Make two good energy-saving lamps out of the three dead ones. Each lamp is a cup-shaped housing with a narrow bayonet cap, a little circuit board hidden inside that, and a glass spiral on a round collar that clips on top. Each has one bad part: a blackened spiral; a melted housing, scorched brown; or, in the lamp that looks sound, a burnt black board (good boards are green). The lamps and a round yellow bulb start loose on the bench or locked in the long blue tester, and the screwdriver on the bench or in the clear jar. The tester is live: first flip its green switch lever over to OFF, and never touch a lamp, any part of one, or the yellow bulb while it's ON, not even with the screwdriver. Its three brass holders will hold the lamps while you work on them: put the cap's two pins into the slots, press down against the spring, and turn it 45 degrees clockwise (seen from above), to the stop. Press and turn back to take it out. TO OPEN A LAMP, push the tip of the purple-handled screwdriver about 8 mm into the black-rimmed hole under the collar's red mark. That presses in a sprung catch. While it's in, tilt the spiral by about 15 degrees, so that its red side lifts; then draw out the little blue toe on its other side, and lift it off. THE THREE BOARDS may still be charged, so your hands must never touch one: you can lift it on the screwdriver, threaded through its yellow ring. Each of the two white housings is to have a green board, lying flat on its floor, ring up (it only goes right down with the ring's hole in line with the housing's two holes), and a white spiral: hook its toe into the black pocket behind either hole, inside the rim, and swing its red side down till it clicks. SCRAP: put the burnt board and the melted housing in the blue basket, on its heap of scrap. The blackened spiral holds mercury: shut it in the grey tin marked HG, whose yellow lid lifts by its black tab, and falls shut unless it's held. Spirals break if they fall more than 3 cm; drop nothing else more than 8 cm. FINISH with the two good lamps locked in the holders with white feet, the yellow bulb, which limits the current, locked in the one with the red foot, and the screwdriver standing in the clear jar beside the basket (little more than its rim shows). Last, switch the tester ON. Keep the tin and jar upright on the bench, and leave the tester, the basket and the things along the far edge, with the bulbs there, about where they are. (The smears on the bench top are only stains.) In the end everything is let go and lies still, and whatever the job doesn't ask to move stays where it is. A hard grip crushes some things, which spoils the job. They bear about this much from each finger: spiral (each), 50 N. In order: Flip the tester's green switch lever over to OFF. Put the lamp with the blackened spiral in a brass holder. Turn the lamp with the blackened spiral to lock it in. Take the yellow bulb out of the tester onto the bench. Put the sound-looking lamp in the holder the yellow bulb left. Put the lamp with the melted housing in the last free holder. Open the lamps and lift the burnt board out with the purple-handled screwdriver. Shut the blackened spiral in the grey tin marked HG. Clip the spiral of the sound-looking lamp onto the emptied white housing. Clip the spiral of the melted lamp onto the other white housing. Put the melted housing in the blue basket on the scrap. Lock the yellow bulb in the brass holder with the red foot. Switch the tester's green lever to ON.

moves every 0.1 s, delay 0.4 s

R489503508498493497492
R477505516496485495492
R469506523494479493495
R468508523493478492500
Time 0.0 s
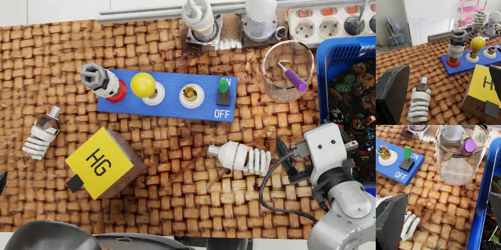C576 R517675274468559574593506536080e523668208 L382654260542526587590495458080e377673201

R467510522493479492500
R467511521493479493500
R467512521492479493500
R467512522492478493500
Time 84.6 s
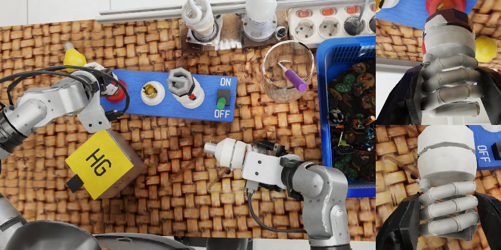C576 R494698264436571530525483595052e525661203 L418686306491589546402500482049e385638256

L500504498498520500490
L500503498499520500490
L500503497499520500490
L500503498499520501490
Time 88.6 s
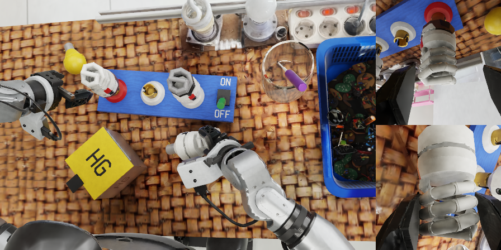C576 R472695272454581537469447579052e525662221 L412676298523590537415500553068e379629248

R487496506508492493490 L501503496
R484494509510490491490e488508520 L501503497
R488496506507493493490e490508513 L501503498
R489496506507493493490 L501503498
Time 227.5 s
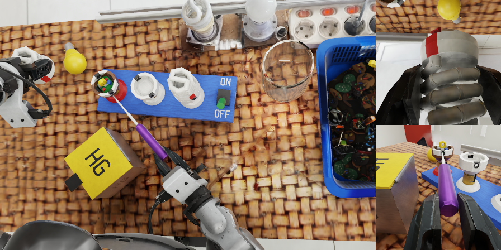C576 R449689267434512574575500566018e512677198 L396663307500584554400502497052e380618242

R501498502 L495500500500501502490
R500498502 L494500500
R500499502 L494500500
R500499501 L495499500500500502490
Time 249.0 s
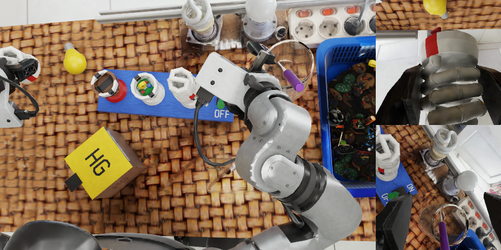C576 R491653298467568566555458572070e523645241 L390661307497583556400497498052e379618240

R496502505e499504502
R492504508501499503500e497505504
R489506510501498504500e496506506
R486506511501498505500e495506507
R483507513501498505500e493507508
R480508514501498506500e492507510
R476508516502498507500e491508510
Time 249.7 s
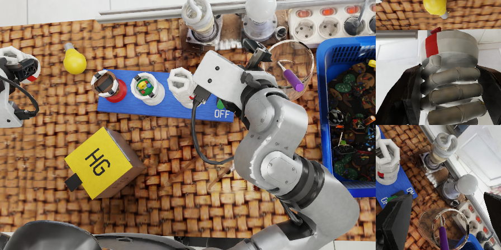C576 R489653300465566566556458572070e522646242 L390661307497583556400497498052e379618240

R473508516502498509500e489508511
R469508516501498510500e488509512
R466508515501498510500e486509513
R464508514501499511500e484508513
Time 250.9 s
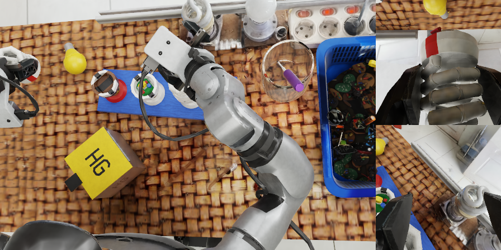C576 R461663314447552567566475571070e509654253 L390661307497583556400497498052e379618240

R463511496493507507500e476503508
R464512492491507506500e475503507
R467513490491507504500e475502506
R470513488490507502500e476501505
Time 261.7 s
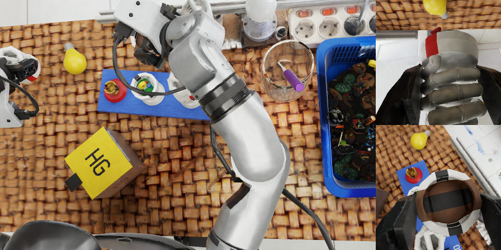C576 R454656313439572532550503587058e499626259 L390661307497583556400497498052e379618240

R530506498498505497490
R529506498498505497490
R534507498498506497490
R544505499499508497490
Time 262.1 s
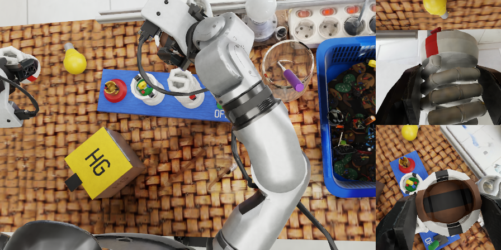C576 R462656312441573534554504584058e505626256 L390661307497583556400497498052e379618240

R531506499499505497490
R530506499499505497490
R535506499498506497490
R546506499498508496490
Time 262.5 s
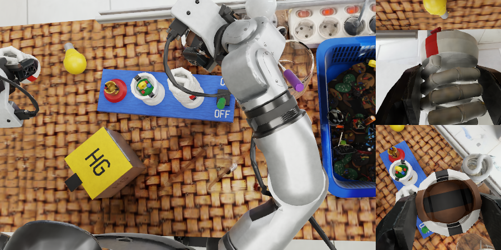C576 R476656311446575538561504579058e510625252 L390661307497583556400497498052e379618240

R533506499498506497490
R534506499499506497490
R537507498498507497490
R547507498498509496490
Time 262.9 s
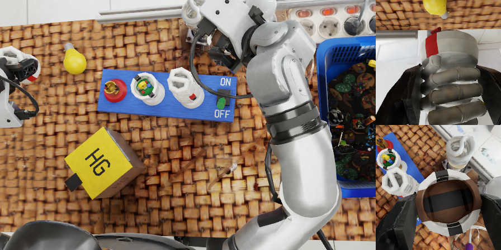C576 R487656311450577541566503575058e514625249 L390661307497583556400497498052e379618240

R533507499498507497490
R534509497498507497490
R538511495498509498490
R547512494498511497490
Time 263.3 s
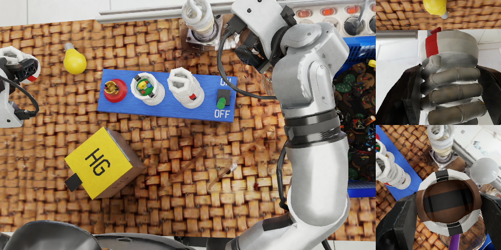C576 R496656310454578543570501572058e516625247 L390661307497583556400497498052e379618240

R533509496498508497490
R531512495498509498490
R536517492498512498490
R543520490498515498490
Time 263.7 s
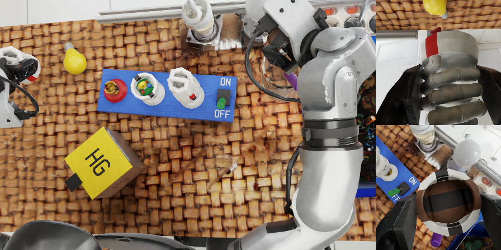C576 R509658310460579547577500564058e518625245 L390661307497583556400497498052e379618240

R529514493498511499490
R525516492499511500490
R529521489499514500490
R531523488498515500490
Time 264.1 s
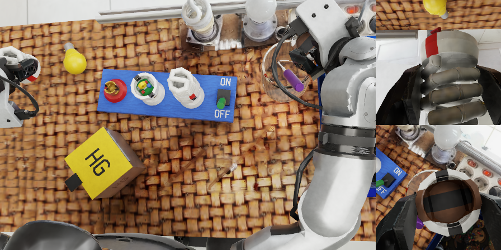C576 R519660308466580549582499557058e519626243 L390661307497583556400497498052e379618240

R528523488499515501490
R529525487499517501490
R528524487499516501490
R525524489499515501490
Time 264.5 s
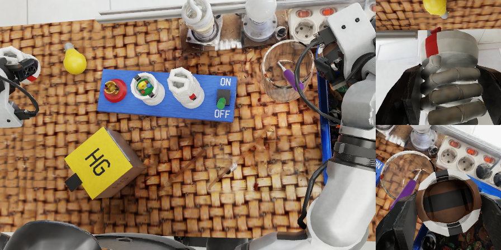C576 R531666305477581553591498542058e522629240 L390661307497583556400497498052e379618240

R527527488499516501490
R527525487499515501490
R521526491500511501490
R516530493500508500490
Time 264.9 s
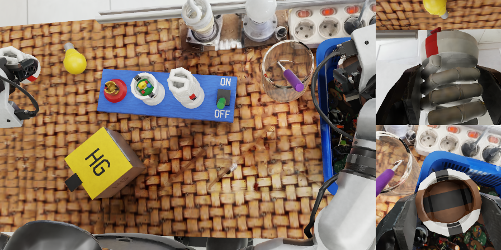C576 R540674301486582556597499525058e525631236 L390661307497583556400497498052e379618240

R511535495500505500490
R505535497
R504522499
R505510498
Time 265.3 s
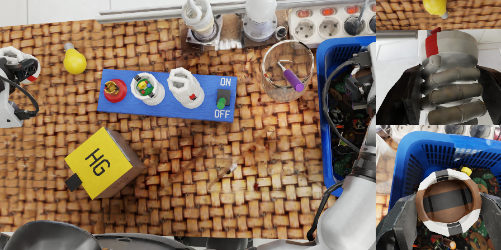C576 R547683298493582556599500512058e526635235 L390661307497583556400497498052e379618240

R506503497500502499514
R506503495499502499512
R505504495499502499509
R505505494
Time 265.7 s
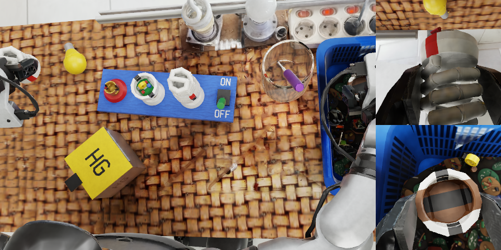C576 R547693297493582557600501510058e526639236 L390661307497583556400497498052e379618240

R504504495
R503501497
R503501498
hold
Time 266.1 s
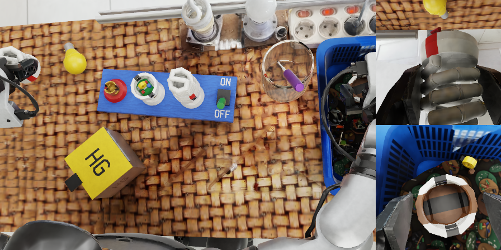C576 R548693298494582557600500509068e526640236 L390661307497583556400497498052e379618240

R501490496
R500479494
R498471492
R497470494
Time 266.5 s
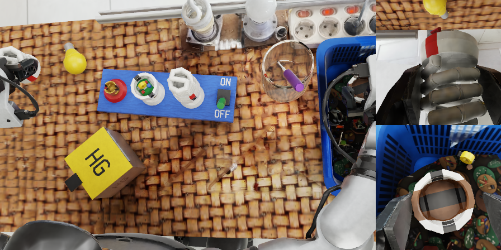C576 R549694297495582557600500508068e526639235 L390661307497583556400497498052e379618240

R498471492
R498472491
R499482493
R498493497
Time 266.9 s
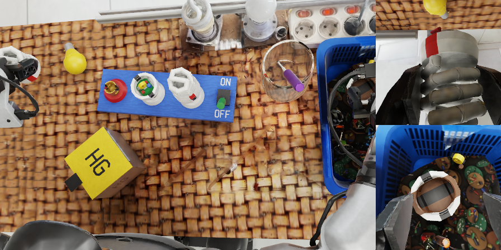C576 R550686295497582558600499507068e527635232 L390661307497583556400497498052e379618240

hold
hold
hold
hold
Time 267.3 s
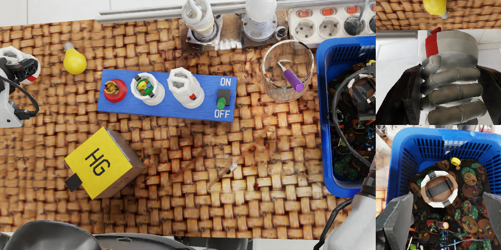C576 R550678292496582558600500507068e527631229 L390661307497583556400497498052e379618240

hold
hold
hold
hold
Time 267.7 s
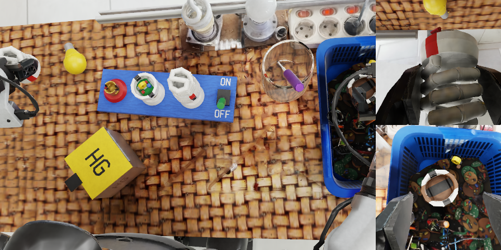C576 R550678292496582557600500507068e527631229 L390661307497583556400497498052e379618240

R494501498501495500460 L505501500
R489502494501491500460 L511503499499500499490
R486502492502487499460 L517505499
R486501493503488500473 L518505499498500497490
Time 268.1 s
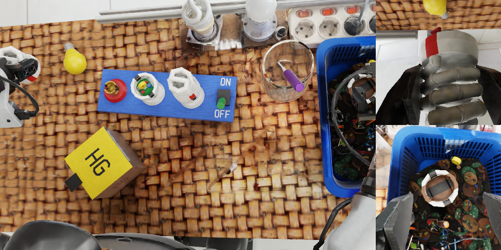C576 R550678292496582557600500507068e527631229 L390661307497583556400497498052e379618240

R485502493503488500485 L517505499498500497490
R484503493503488500495 L518504499498500497490
R484502492503488500500 L518504499498500498490
R485502492502489500500 L517504499498500498490
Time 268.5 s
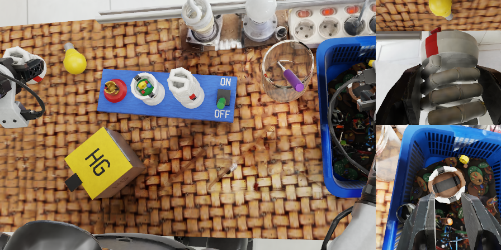C576 R547678290491582557598498518020e527630226 L394662307498583555400498498052e380618241

R486502492502489500500 L516504499498500497490
R485503492503489500500 L516504499498500497490
R485503492503490500500 L517503499498500497490
R484502492503490501500 L517503499
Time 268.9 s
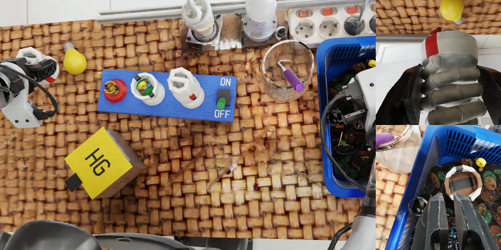C576 R541679288483580557595497532010e528628223 L399664306499585553400500498052e381618243

R488501494502493501500 L512502499
R489502495503494501500 L510502499499500498490
R487503495503495502500 L510502500
R485503494503494503500 L512503500499500498490
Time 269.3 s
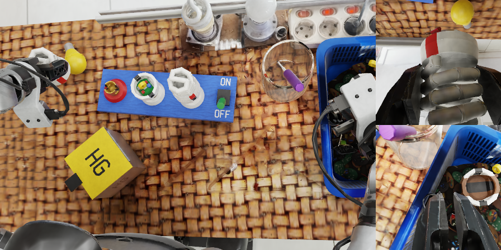C576 R536680285476579557589495545010e527627220 L404665306501586551400502498052e383617245

R485502495503494503500 L511502500499500498490
R485502495504495502500 L511502499
R485503495504495502500 L511502499498500498490
R490502495502497502500 L509501499
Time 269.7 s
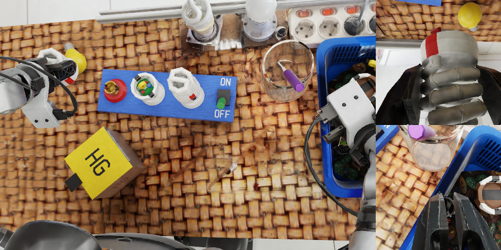C576 R531680284469577556585495553010e527626218 L408666306502587550400504498052e384617246

R490502497502498503500 L511502499
R490502497503499503500 L512502500499499498490
R486503497503498504500 L516503500498500497490
R485503496503498504500 L517503499498500497490
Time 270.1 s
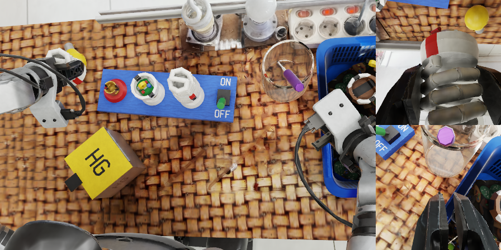C576 R525681282464574557581495559010e527625217 L411667306503587549400505498052e385617247

R485503497503498504500 L516503500498499497490
R485504496503498505500 L516502500499499497490
R486503497504499505500 L517504499498500497490
R487503497503499504500 L515502500499499497490
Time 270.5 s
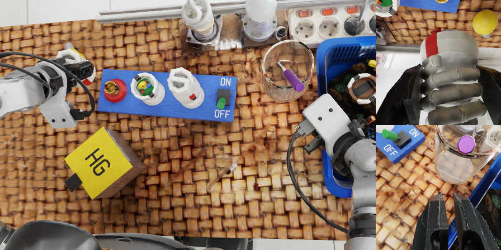C576 R520682282458571557577495563010e527625217 L416669305505588546400506499052e388617249

R486503498503499504500 L512502499
R486504498503499505500 L509500500499499497490
R485505497503499505500 L508501499
R484505497502499505500 L508501500
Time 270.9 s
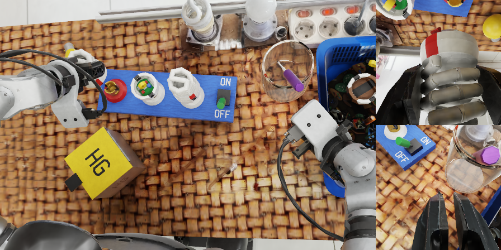C576 R514682281453566558575496566010e527625217 L421671305506589545400508499052e390617251

R484505497502500505500 L508500501
R483506497502499505500 L508500501499499498490
R483506497503499505500 L508501500
R483505497503499505500 L507500500
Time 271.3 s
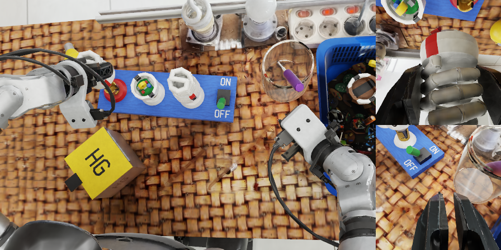C576 R509683281448561560573496568010e527625217 L424672305508590543400509498052e392617252

R484505497503499505500 L507500501499499498490
R484505497502499505500 L508500500
R484506497502499505500 L508501500
R483506497502499505500 L507500500499499498490
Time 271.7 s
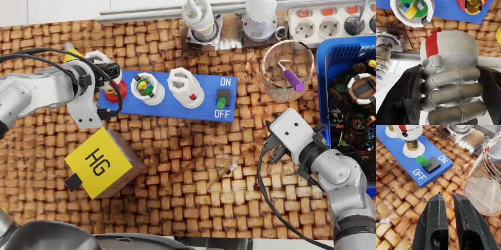C576 R503684280444556561572497569010e528627218 L427673305508590542400510499052e394617254

R483505497502499505500 L507500501
R483505496502499505500 L507500501
R484505496502499505500 L507500501500499498490
R483505496502499505500 L507500501
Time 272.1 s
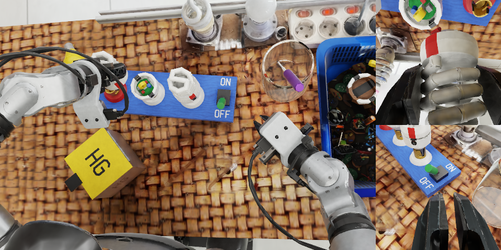C576 R497685281440550562571498570010e528629219 L430673305509591541401511499052e395618255

R489504497501500504500 L505499501
R489505496501500504500 L506500500499500498490
R488505496501500504500 L507502500
R484505496502499505500 L509503500498500498490
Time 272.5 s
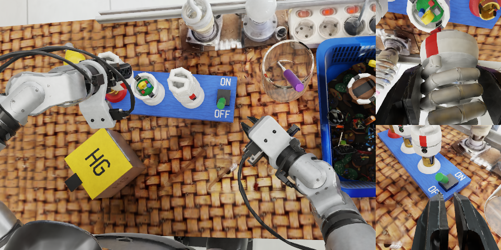C576 R491686280436544563570498572010e529632221 L433674305510591540401512498052e397618256

R483505496502499505500 L509503501
R482505496502499505500 L509503501
R483505496502499505500 L509503502500499497490
R483505495502498505500 L510502501499499497490
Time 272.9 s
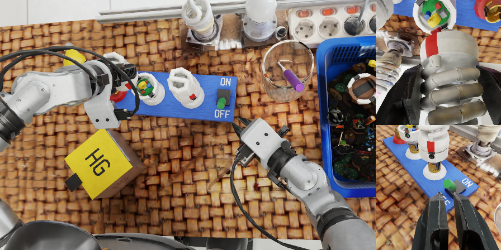C576 R487686280434540563569499573010e529634222 L435675304511592539401512499052e398618257

R483505495502498505500 L510503501499499497490
R490504496501500503500 L506500502
R491504497501500503500 L502500502
R491504497501500503500 L501500502
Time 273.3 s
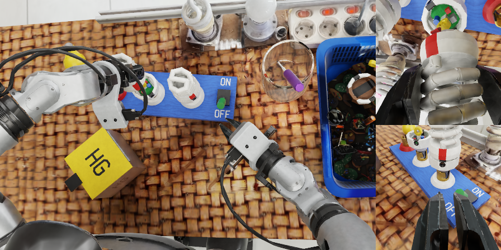C576 R482687280431534564568499574010e529638224 L438677304512592538401513499052e400619258

R488504496501499504500 L500501501
R489504496501499504500 L500501501
R490503496500499504500 L500501501
R491503497500500503500 L499501501
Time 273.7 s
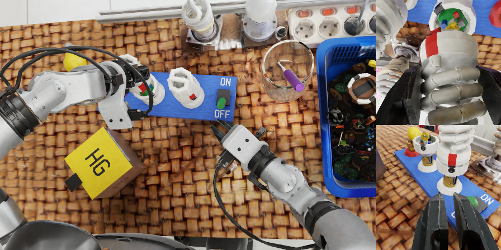C576 R477688280428529563566499575010e529642226 L440679304513592537401515498052e401620259

R492502497500500503500 L499501501
R492502497
R493502497500499503500 L499501501
R494502497
